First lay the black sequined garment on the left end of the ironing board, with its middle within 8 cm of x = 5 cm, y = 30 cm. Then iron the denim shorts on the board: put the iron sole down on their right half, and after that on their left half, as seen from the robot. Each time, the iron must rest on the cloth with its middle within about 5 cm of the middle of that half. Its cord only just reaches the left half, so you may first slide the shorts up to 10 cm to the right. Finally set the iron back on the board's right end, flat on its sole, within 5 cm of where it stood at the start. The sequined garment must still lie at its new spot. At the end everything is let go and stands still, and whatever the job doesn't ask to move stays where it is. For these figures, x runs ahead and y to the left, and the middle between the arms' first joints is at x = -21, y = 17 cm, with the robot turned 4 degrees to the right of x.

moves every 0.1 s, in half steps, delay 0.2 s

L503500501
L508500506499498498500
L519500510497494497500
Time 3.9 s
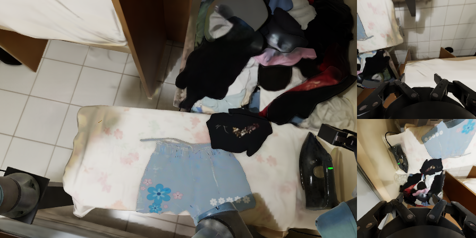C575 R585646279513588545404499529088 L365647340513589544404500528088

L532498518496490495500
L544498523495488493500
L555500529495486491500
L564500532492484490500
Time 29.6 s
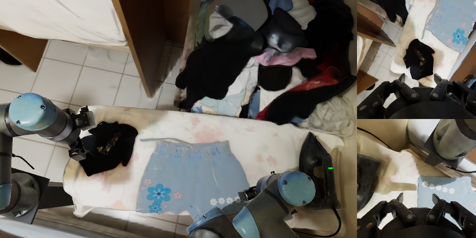C575 R560734249500600500405500470078 L418711288500600500531500405088

R495518498500500500474
R497516497500500500474
R497518497500500500475
R497516499500500500492
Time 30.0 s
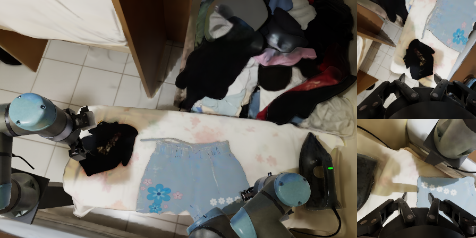C575 R559738249500600500405500470058 L418711288500600500531500405088

R497516499
R497514499
R497512497
R497512499
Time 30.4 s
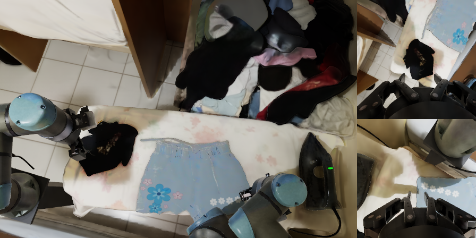C575 R559741248500600500405500470041 L418711288500600500531500405088

R499512498
R500510500
R500508500
R498508501
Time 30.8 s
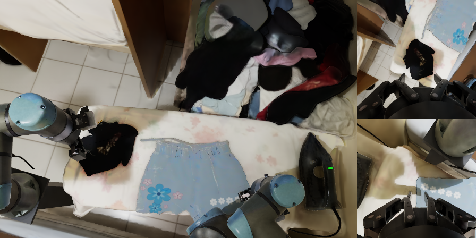C575 R558742248500600500405500470041 L418711288500600500531500405088

R497508499
R497506499
R500504500
R500504500
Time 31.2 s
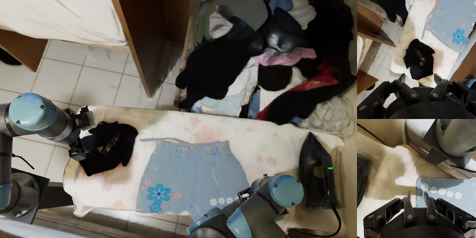C575 R558744248500600500405500470041 L418711288500600500531500405088

R500506500
R500506500
R500506500
R500506500
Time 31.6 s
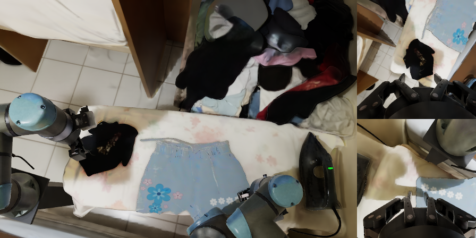C575 R558745248500600500405500470041 L418711288500600500531500405088

R499506498
R500506500
R500506500
R500506500
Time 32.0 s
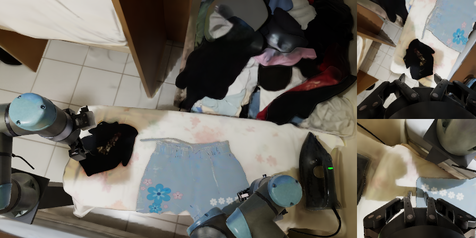C575 R558746248500600500405500470041 L418711288500600500531500405088

R499504498500500500460
R500502500500500500460
R500500500500500500461
R500500500500500500477
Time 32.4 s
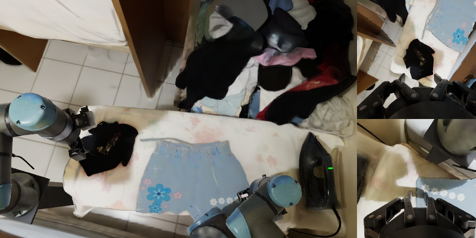C575 R558746248500600500405500470032 L418711288500600500531500405088

R500500500500500500491
R500500500500500500491
R500500500500500500491
hold
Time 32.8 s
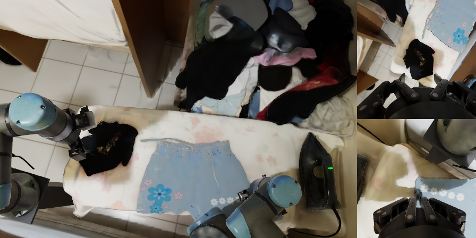C575 R558746248500600500405500470010 L418711288500600500531500405088

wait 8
R510498499
R520496495
R526494495
R516494498
R516496498
R516498498
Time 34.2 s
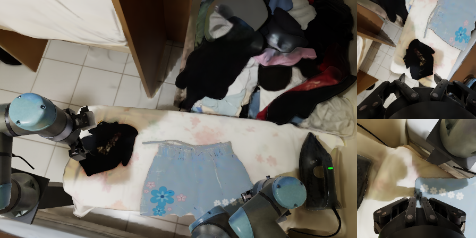C575 R561746247500600500405500470009 L418711288500600500531500405088

R522500496
R518500498
R518500498
R515498499
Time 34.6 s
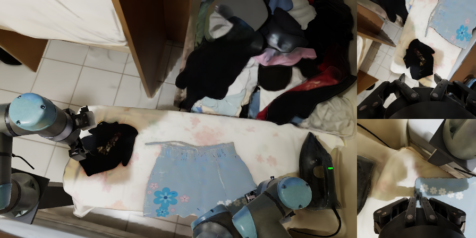C575 R564746247500600500405500470009 L418711288500600500531500405088

R515498499
R513498500
R512500498
R510500499
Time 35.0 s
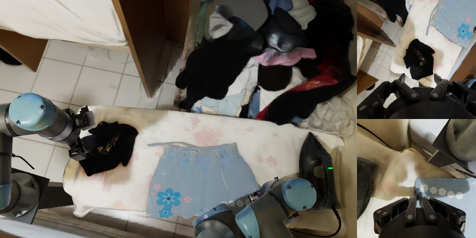C575 R566746246500600500405500470009 L418711288500600500531500405088

R510500499
R508500499
R509500501
R507498502
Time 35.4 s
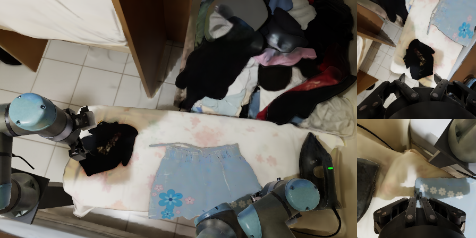C575 R568746246500600500405500470009 L418711288500600500531500405088

R507498502
R506498500
R506500500
R506500500
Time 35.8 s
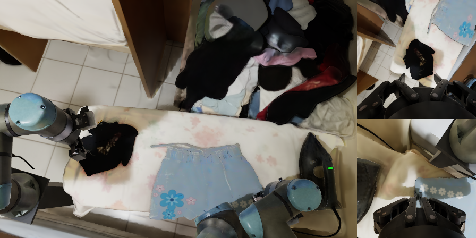C575 R569746246500600500405500470009 L418711288500600500531500405088

R508500499
R508498499
R508498499
R507498502
